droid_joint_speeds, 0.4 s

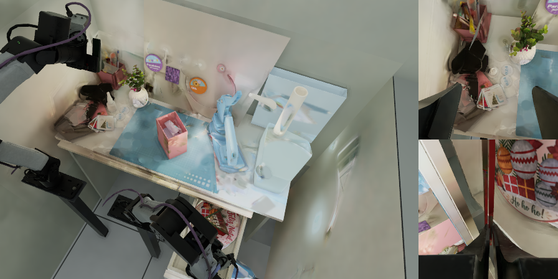R joints -110 125 49 -37 -54 -19, 57 -392 -33, 84 -7 -54, -52 19 -83, 4. L joints -7 71 81 -46 -10 -7, 340 151 308, 81 7 -58, 8 -100 0, 87. Camera -215 -409 958, 54 10 -84, 33 -94 9

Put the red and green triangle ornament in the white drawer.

[0.02, 0.03, -0.01, 0.02, 0.02, 0.01, 1.00, 0.00, 0.00, 0.00, 0.00, 0.00, 0.00, 0.00]
